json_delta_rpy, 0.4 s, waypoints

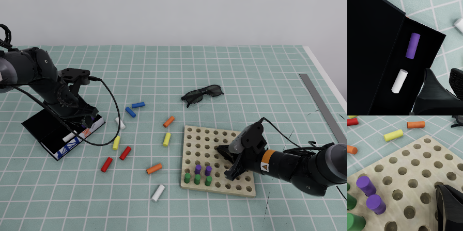R 331 -113 25, 58 60 -55, 72 -70 -1, 0. L 397 258 66, 13 -16 -98, -30 -95 12, 25. Camera 25 32 554, 63 -2 -78, -2 -100 2

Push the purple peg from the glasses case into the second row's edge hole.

{"right": {"position": {"x": -1.9, "y": -1.9, "z": -4.0}, "rotation": {"roll": -1.5, "pitch": 1.9, "yaw": -0.1}}, "left": {"position": {"x": 16.3, "y": 17.7, "z": 0.0}, "rotation": {"roll": 4.3, "pitch": -2.9, "yaw": -7.7}, "grip": 0.26}}
